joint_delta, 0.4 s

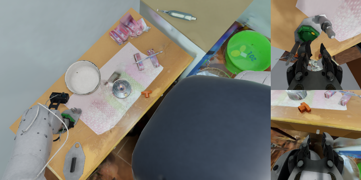R joints -141 -67 71 -107 -76 22 -24, 165 -201 74, 90 6 -43, 6 -100 0, 39. L joints -26 -82 65 -77 -30 -16 -36, 454 168 168, 0 -1 -100, -84 -54 1, 26. Camera 198 25 1087, 12 -16 -98, -80 -59 0

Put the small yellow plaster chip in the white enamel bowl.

R514487503536510493475499 L498498502501592442529499
